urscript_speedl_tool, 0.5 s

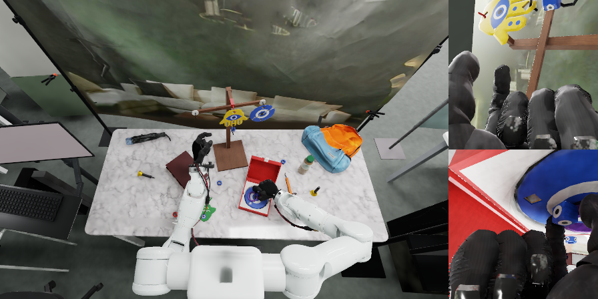R 169 1245 418, -39 91 -16, 38 0 -92, 26, tips -24 -147 181, -18 -173 175, -14 -128 91, -2 -131 77, 6 -133 70. L -75 886 563, 62 -77 13, -17 3 99, 24, tips -32 148 194, -15 168 191, -29 126 96, -17 127 82, -2 122 75. Camera 1291, -1 87 49, 100 1 0

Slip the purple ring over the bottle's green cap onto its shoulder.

speedl(in_tool([0.000, 0.000, -0.001, 0.00, 0.00, 0.00]), a=5) # right
rq_move(237) # right
set_thumb([0.012, -0.012, -0.006]) # right
set_index([0.007, 0.013, -0.007]) # right
set_middle([0.000, 0.000, 0.000]) # right
set_ring([0.000, 0.000, 0.000]) # right
set_little([0.000, 0.000, 0.000]) # right
speedl(in_tool([0.000, 0.000, 0.000, 0.00, 0.00, 0.00]), a=5) # left
rq_move(187) # left
set_thumb([0.000, 0.000, 0.000]) # left
set_index([0.000, 0.000, 0.000]) # left
set_middle([0.000, 0.000, 0.000]) # left
set_ring([0.000, 0.000, 0.000]) # left
set_little([0.000, 0.000, 0.000]) # left
